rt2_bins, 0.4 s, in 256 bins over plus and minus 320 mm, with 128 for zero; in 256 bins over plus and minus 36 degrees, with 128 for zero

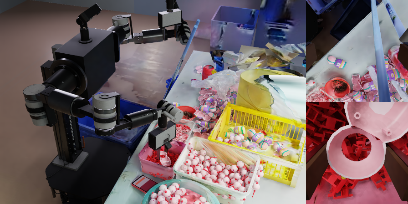R 515 -242 74, 1 0 -100, -45 -89 0, 44. L 306 495 360, 2 1 -100, 66 75 2, 74. Camera 921 -1469 1271, -29 77 -56, 94 35 0

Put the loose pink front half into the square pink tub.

0 128 128 125 128 128 128 144 128 128 128 128 128 128 0
